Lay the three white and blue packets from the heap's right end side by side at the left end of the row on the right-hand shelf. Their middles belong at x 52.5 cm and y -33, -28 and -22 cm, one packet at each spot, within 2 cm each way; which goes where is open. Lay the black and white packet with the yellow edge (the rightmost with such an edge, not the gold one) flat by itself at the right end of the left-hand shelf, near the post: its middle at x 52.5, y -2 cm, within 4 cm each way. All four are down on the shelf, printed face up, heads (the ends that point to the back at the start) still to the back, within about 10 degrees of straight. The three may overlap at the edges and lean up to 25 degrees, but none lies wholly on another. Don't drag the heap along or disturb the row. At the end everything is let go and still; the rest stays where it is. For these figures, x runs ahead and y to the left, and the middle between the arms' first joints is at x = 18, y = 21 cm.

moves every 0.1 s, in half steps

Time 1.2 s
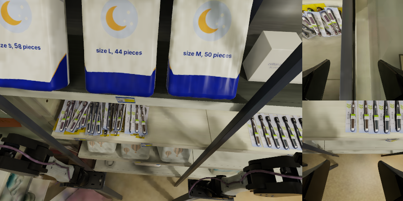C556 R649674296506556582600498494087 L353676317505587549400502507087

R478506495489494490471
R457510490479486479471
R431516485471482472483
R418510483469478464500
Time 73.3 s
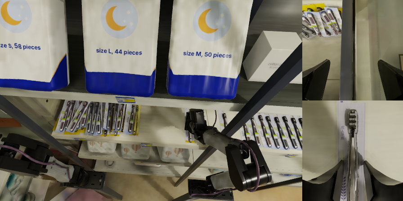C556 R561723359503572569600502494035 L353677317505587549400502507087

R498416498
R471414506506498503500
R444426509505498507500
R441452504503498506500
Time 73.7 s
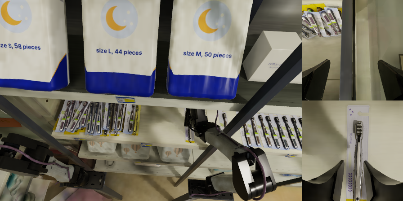C556 R556712361499570572600504497035 L353677317505587549400502507087

R433464505503500508500
R432470511505506509500
R419468519509506511500
R435472518507508509500
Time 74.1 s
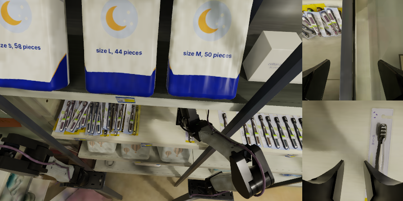C556 R544710361494568573600509501035 L353677317505587549400502507087

R437474522509510509500
R432472529513512512500
R413472533516510514500
R427470531516510514500
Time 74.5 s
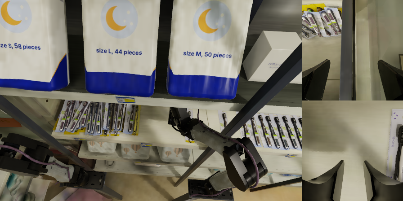C556 R534711363491567573599512501035 L353677317505587549400502507087

R427466535518512517500
R422464538520514519500
R408466542522514519500
R423468534518512517500
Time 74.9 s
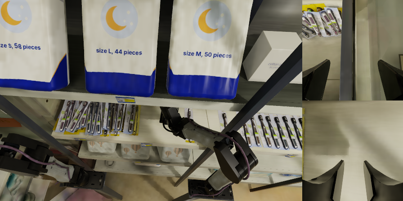C556 R522711366489563577598517500035 L353677317505587549400502507087

R425470536518512517500
R420470538520514519500
R406472540521514521500
R421472530518512518500
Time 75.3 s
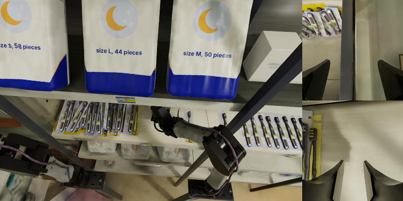C556 R512712369487560579597522499035 L353677317505587549400502507087

R423472530518512518500
R419472534518512518500
R404478536518512518500
R420480528514510516500
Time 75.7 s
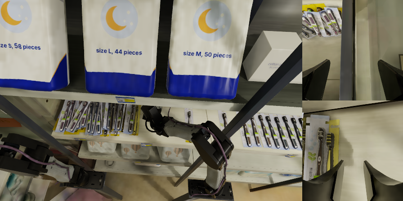C556 R499713372485555582596529499035 L353677317505587549400502507087

R426482526514510514500
R434482528512510514500
R432486527512510514500
R437488520511508511500
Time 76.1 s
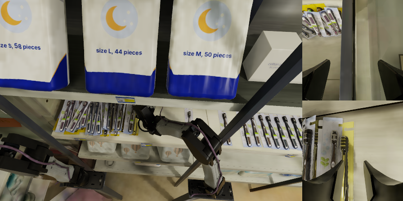C556 R491715375484552584595532498035 L353677317505587549400502507087

R448486515509508511500
R455484516509508509500
R462484515509508507500
R466486516507506507500
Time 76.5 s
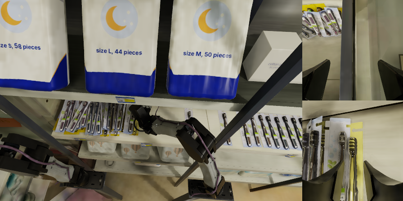C556 R485716377484551585594534498035 L353677317505587549400502507087

R468488512507506505500
R470486512505506505500
R468486512505506505500
R470488510505506505500
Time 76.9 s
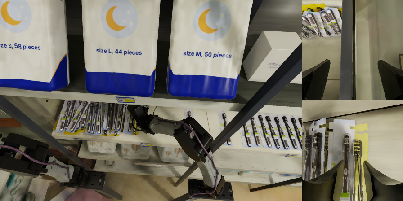C556 R482717379483550585594535498035 L353677317505587549400502507087

R477490505506506503500
R484490502504506503500
R486488500504506503500
R486486502504506503500
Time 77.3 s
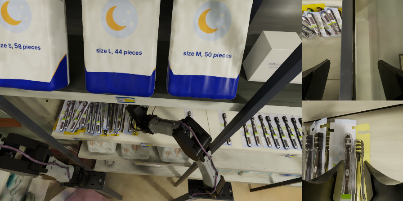C556 R481717379483550585594535498035 L353677317505587549400502507087

R486484502504506503500
R486486502504506503500
R490492499
hold
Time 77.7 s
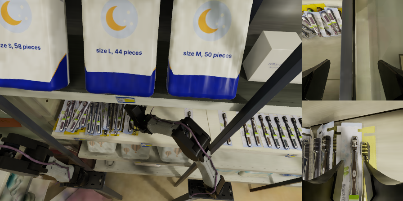C556 R479715380483547587593537498035 L353677317505587549400502507087

R504506497
R506506499
hold
hold
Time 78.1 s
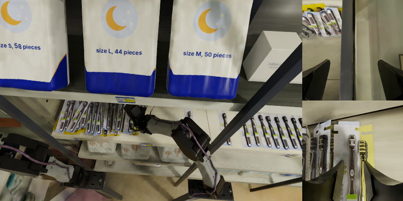C556 R479716379485548587593536496035 L353677317505587549400502507087

hold
hold
R492502503504498503493
R485506506506498503493
R481512506506498503495
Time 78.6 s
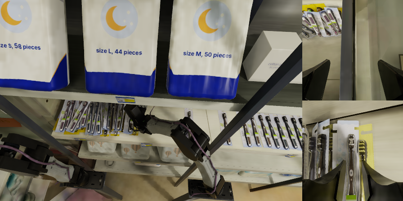C556 R479717379486548586593535496029 L353677317505587549400502507087

R481512506506498503500
R479504505507498505500
R483494508507500507500
R483496506507500507500
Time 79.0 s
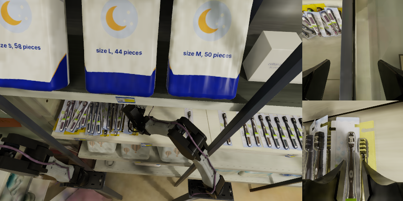C556 R478720379486548587594535496028 L353677317505587549400502507087

R483502506505498505500
R485502504505498505500
R486504502
R488506500
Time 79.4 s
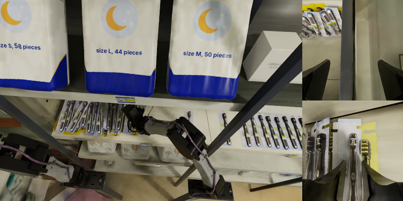C556 R477720380486547587593536496028 L353677317505587549400502507087

R490506499
R490504499
R492500499
R492500501
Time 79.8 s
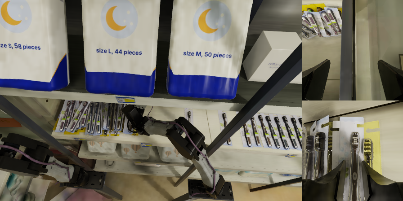C556 R477721380485547587593536496028 L353677317505587549400502507087

R492500501
R492500499
R494498499
R496498499
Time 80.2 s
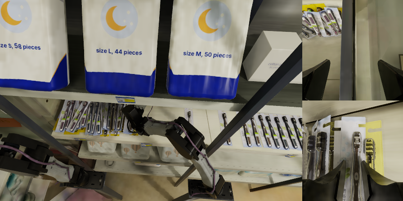C556 R476721380485546588593537497028 L353677317505587549400502507087

hold
hold
hold
hold
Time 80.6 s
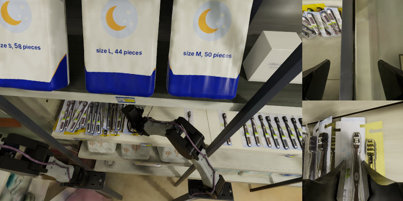C556 R476721380484545588592538497028 L353677317505587549400502507087

hold
R502502498498500498479
R502502498498500498479
R502502498498500498488
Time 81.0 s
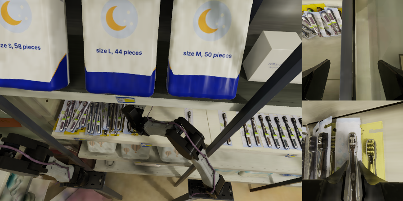C556 R475720380484545588592538497016 L353677317505587549400502507087

R502502498498500498492
R502492498498500498492
R502484498498500498492
R502468498
R502452498
R503432490
